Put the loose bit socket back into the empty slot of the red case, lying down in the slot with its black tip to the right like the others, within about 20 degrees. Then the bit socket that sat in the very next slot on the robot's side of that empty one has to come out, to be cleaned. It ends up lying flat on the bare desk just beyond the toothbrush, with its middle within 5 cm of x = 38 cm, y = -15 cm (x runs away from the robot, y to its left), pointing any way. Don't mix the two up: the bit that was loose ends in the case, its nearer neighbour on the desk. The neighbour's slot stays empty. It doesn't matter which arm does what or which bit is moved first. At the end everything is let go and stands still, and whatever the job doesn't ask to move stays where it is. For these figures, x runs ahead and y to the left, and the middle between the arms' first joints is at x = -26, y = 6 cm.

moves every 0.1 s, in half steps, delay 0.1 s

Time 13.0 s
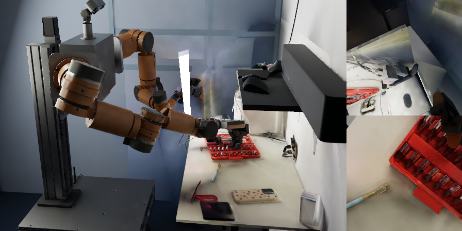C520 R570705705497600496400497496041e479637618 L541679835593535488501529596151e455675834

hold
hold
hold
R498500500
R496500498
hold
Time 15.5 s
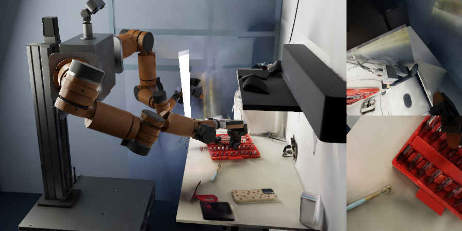C520 R568705705497600496400496496041e479639616 L541679835593535488501529596151e455675834

hold
hold
R498498500
R496498500
hold
hold
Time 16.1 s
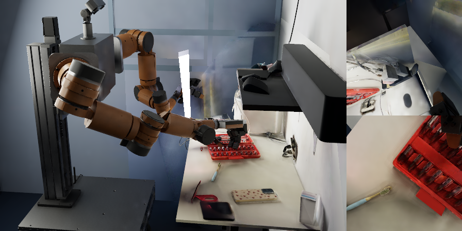C520 R568705705497600496400497497041e479640615 L541679835593535488501529596151e455675834

hold
hold
R500498500
R498496500
hold
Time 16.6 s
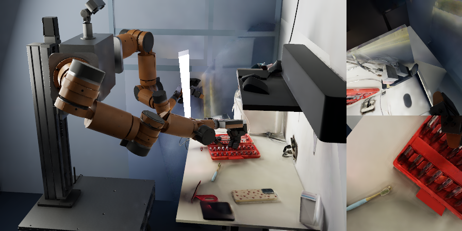C520 R568704705497600496400497496041e479640615 L541679835593535488501529596151e455675834

hold
hold
hold
R504500500494494499500
R506498499486488498500
R510496497481486494500
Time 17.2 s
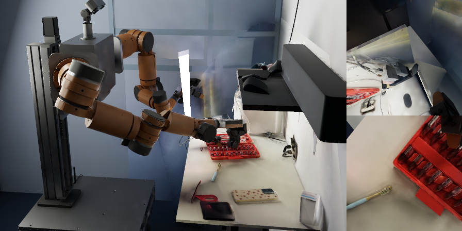C520 R568705706496600493400496493041e480638616 L541679835593535488501529596151e455675834

R512496497483486494500
R511498495481486494500
R512494497481486494500
R506498501490492497500
R500502504
